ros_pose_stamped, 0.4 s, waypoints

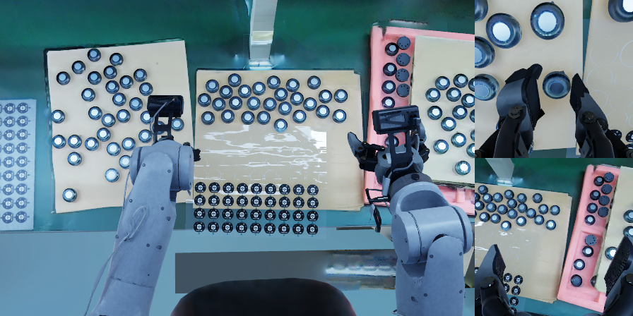R 456 -243 227, 80 13 -58, 15 -99 -2, 109. L 466 131 21, 33 -2 -94, 0 -100 2, 27. Camera 192 12 1292, 20 0 -98, -1 -100 0
right_pose: {position: {x: 0.4557, y: -0.2434, z: 0.2272}, orientation: {x: -0.887, y: -0.060, z: -0.455, w: 0.044}}
right_gripper: {position: 0.1090}
left_pose: {position: {x: 0.4661, y: 0.1306, z: 0.0208}, orientation: {x: 0.986, y: 0.000, z: 0.168, w: 0.010}}
left_gripper: {position: 0.0270}

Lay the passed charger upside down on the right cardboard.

right_pose: {position: {x: 0.4417, y: -0.1777, z: 0.2099}, orientation: {x: -0.839, y: -0.175, z: -0.483, w: 0.181}}
right_gripper: {position: 0.0402}
left_pose: {position: {x: 0.4624, y: 0.1187, z: 0.0805}, orientation: {x: 0.963, y: 0.043, z: 0.125, w: 0.237}}
left_gripper: {position: 0.0139}
